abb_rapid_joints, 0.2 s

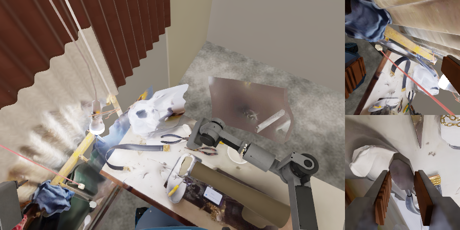R joints -2 81 -63 -89 -68 -11, 498 -110 94, 17 31 -93, -90 44 -2, 20. L joints 109 8 116 -105 -125 64, 219 493 362, 55 -3 -84, 84 6 54, 68. Camera 70 -23 1198, 45 0 -89, -4 -100 -2
T_ROB_R: MoveAbsJ [-1.6,80.9,-62.9,-88.7,-68.0,-11.1], vmax, fine, tool0;
T_ROB_R: g_MoveTo 20.1;
T_ROB_L: MoveAbsJ [109.3,8.2,115.8,-105.1,-124.6,63.7], vmax, fine, tool0;
T_ROB_L: g_MoveTo 68.0;

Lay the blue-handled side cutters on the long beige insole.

T_ROB_R: MoveAbsJ [-6.3,74.2,-71.8,-99.0,-63.1,0.3], vmax, fine, tool0;
T_ROB_R: g_MoveTo 0.0;
